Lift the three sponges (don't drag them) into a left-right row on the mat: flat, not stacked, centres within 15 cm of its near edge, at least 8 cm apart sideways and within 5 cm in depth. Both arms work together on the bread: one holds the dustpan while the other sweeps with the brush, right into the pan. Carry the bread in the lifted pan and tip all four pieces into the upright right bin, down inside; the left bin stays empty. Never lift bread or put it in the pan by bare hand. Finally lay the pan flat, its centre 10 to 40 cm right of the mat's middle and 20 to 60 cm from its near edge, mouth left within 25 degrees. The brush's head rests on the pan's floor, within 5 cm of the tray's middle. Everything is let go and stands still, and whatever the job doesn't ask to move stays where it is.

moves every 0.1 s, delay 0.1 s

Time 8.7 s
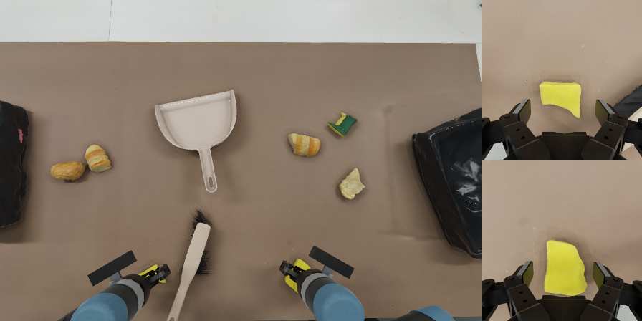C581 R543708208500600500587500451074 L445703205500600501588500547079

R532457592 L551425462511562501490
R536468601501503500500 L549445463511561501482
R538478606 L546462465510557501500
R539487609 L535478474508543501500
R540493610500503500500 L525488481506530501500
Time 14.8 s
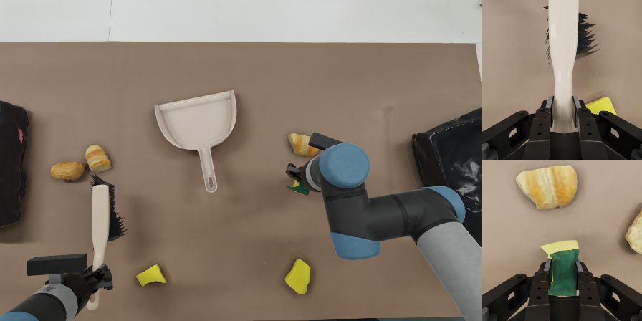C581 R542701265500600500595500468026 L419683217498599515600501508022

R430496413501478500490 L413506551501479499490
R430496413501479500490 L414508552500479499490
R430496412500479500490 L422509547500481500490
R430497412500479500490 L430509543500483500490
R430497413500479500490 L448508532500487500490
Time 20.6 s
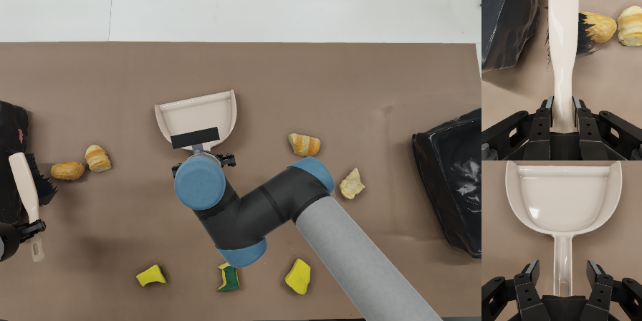C581 R480690278494597525598500521059 L382688239493599515592500538022

R501533498
R501523498
R501514498
R500509498
R500506498500500500460
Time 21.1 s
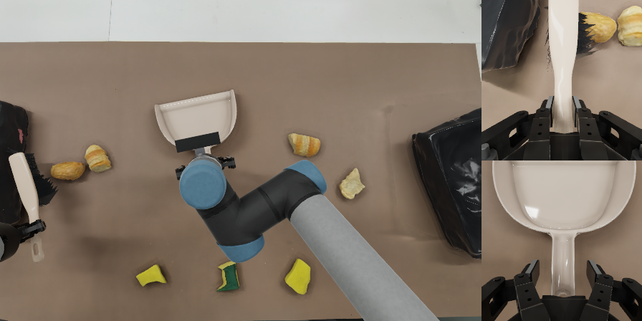C581 R481699278494596526598501522059 L382688239493599515592500538022

R500505498500500500460
R500504498500500500460
R500504498
R500502498499500499460
R500501499500500499471
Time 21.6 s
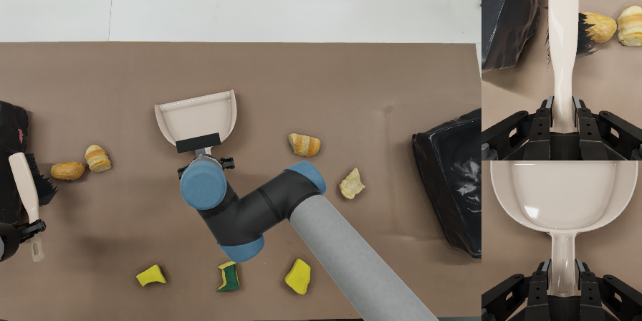C581 R481700278494596526598501522029 L382688239493599515592500538022

R500501499499500499472
R500501499500500500472
hold
hold
R500499500
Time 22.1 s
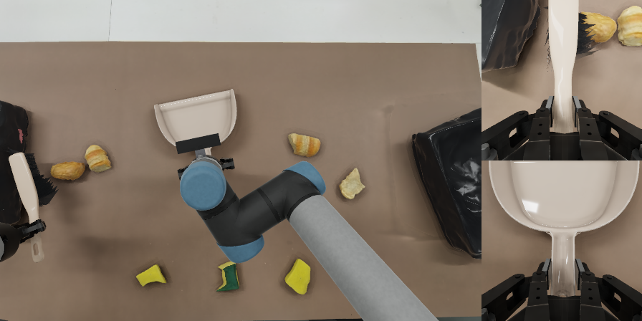C581 R481700278494596526598500522029 L382688239493599515592500538022

R500497500
R502493499499497500490
R505490498499493500490
R511487497500483500490
R517485497500473500490
R521483501500463500490
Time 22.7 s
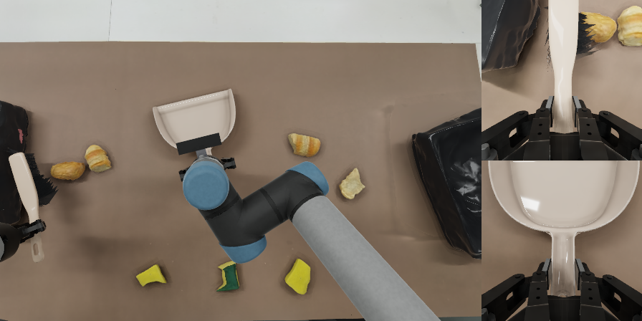C581 R482699277493597524596500527029 L382688239493599515592500538022

R524482505501456500490
R521481514501451501490
R518481520501449501490
R511481529501447501490
R505480536501447501490
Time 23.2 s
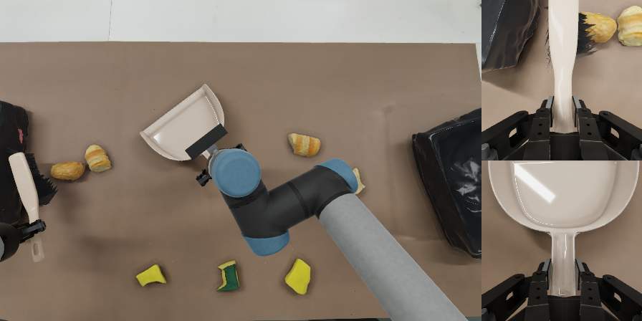C581 R488696279483597518574500567029 L382688239493599515592500538022

R495480544501447501490
R487481549501447501490
R475481553501447501490
R466482556501447501490
R455484557501447501490
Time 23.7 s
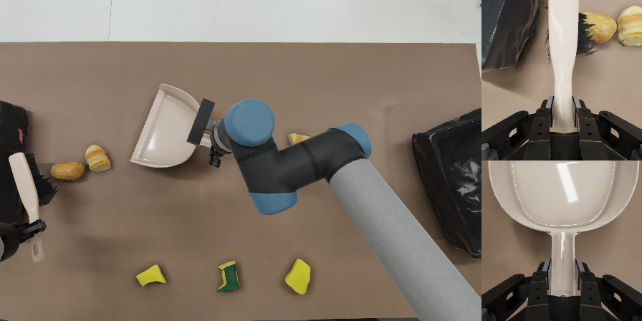C581 R486691292475597507528500596029 L382688239493599515592500538022

R447486558500448501490
R446490551500453501490
R446492544500459501490
R457495531500470501490
R468496520501479500490
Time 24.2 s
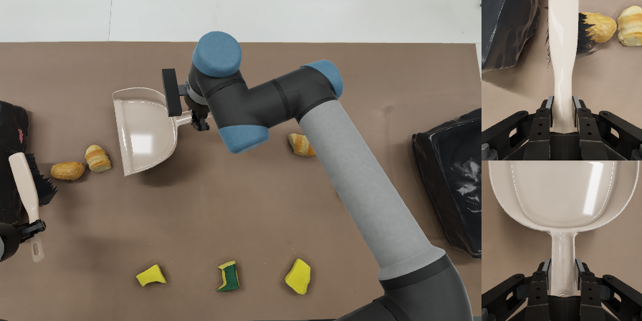C581 R471689308475596493477501597029 L382688239493599515592500538022

R480496511501487500490
R488496505501493500490
R494496502500496500490
R497497501
R498497501
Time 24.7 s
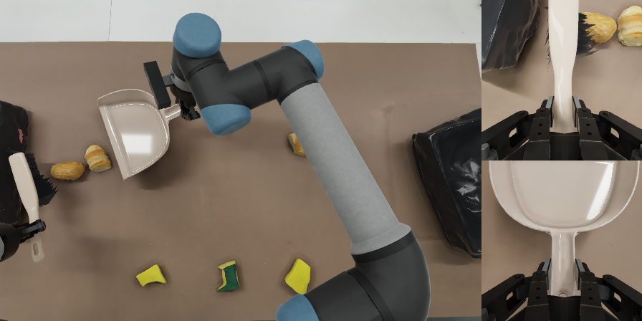C581 R465688312476596490464500593029 L382688239493599515592500538022

R498497500
R498497500
R499497500
hold
hold
